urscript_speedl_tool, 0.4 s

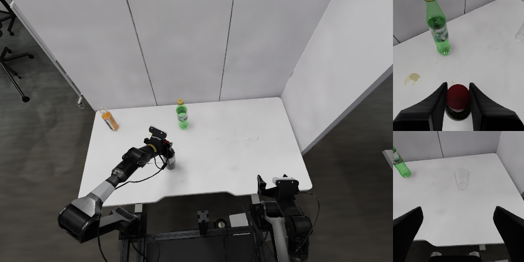R 282 819 256, -8 51 86, 100 9 4, 99. L -155 836 428, 34 71 62, 87 1 -49, 29. Camera 1068, -2 86 51, 100 3 0

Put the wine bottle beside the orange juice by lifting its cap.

speedl(in_tool([0.000, 0.000, 0.000, 0.00, 0.00, 0.00]), a=5) # right
rq_move(0) # right
speedl(in_tool([0.001, 0.001, 0.000, -0.01, 0.00, -0.02]), a=5) # left
rq_move(255) # left
